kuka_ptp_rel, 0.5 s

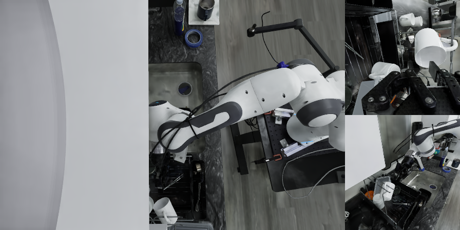R joints -29 43 34 -83 44 117 -12, 740 147 304, 11 87 -49, 21 46 86, 35. Camera 667 31 1205, -1 -18 -98, -99 15 -1

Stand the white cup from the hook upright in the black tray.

PTP_REL {A1 -0.19, A2 0.02, A3 0.23, A4 -0.05, A5 -0.17, A6 0.04, A7 0.07}
GRIP(35.4)
